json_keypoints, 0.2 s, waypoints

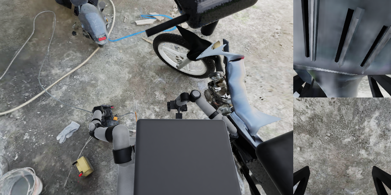R 358 -172 290, -1 0 -100, 0 100 0, 89. L 432 414 18, 25 6 -97, -21 98 1, 75. Camera -151 46 1407, 48 0 -88, 0 -100 0
{"right": {"points": [358.6, -172.3, 409.7, 357.6, -226.5, 289.5, 357.7, -117.2, 290.0]}, "left": {"points": [403.0, 406.5, 133.9, 422.4, 460.5, 18.2, 442.5, 367.2, 17.4]}}

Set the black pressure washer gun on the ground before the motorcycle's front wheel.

{"left": {"points": [408.8, 405.3, 137.6, 429.7, 458.9, 21.7, 449.9, 364.5, 21.9]}}
